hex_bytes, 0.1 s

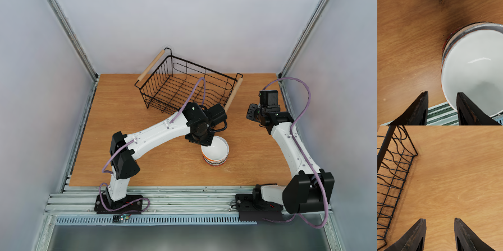R 297 764 518, 4 75 66, 97 13 -21, 28. L 55 766 374, 12 98 17, 94 -6 -33, 29. Camera 962, 0 86 50, 100 0 0

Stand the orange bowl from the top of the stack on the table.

800800800800800800B417FE7FE82F800800800B36
